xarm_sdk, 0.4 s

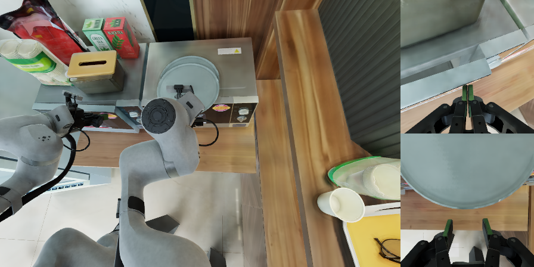R 529 224 325, 28 19 -94, 55 -84 0, 50. L 382 561 275, 63 -3 -78, 16 -97 16, 0. Camera 366 -9 956, 24 25 -94, 55 -83 -8
right.set_servo_cartesian([528.7, 223.8, 324.6, -179.8, -19.9, 33.0])
right.set_gripper_position(496)
left.set_servo_cartesian([381.7, 560.5, 275.3, 168.4, -37.5, 16.2])
left.set_gripper_position(0)

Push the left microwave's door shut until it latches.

right.set_servo_cartesian([528.8, 223.5, 324.8, -179.8, -20.0, 33.0])
right.set_gripper_position(497)
left.set_servo_cartesian([404.8, 585.9, 269.7, 170.6, -38.0, 15.3])
left.set_gripper_position(2)
